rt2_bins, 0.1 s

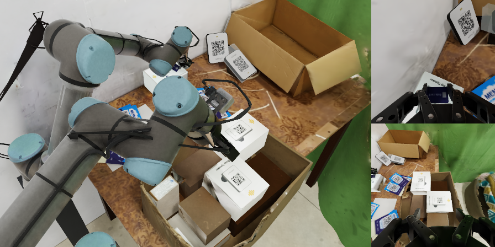R 379 -269 431, 47 2 -88, 2 -100 -1, 88. L 714 343 124, 25 47 -85, 40 -85 -35, 52. Camera -18 -615 1126, 41 50 -76, 77 -63 0

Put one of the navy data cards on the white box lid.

0 128 128 128 128 128 128 0 128 129 128 128 128 128 61
